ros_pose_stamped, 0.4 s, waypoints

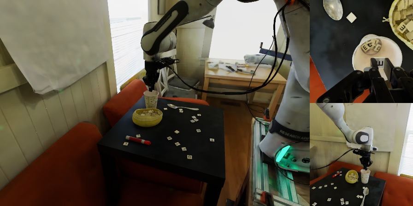R 639 -117 139, 0 0 -100, 11 99 0, 17. Camera 206 666 520, 41 -78 -47, -88 -47 1
pose: {position: {x: 0.6385, y: -0.1170, z: 0.1392}, orientation: {x: -0.057, y: -0.998, z: 0.000, w: 0.002}}
gripper: {position: 0.0172}

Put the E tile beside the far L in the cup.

pose: {position: {x: 0.6408, y: -0.1171, z: 0.0885}, orientation: {x: -0.056, y: -0.998, z: -0.001, w: 0.003}}
gripper: {position: 0.0001}
